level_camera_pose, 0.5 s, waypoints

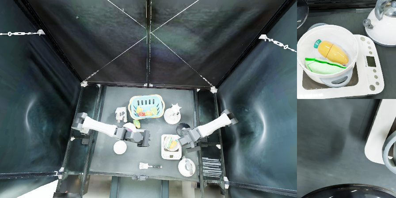R 270 1197 266, -1 97 23, -98 4 -21, 23. L 3 1157 166, 82 57 -11, -13 0 -99, 32. Camera 1331, 0 92 39, 100 0 0
R567799317499597523402504479023 L501789292582557489487500401032

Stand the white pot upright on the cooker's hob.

R553795301492596526405501469000 L501789292581557489487500401031
